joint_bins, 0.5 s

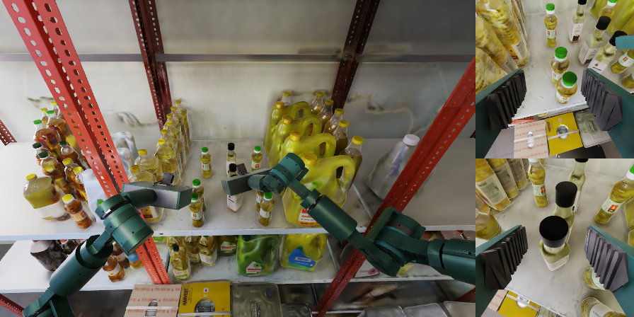R joints -49 93 58 -74 -4 66 29, 642 -15 183, 72 27 -64, 35 -94 1, 54. L joints 51 95 -52 -102 12 97 -40, 546 175 236, 75 -16 -64, -20 -98 1, 54. Torso joints 273. Base. Camera 55 1 757, 78 -2 -63, -2 -100 1

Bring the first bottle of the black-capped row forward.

133 132 132 156 127 106 126 64 128 128 128 128 128 128 128 172 128 128 128 128
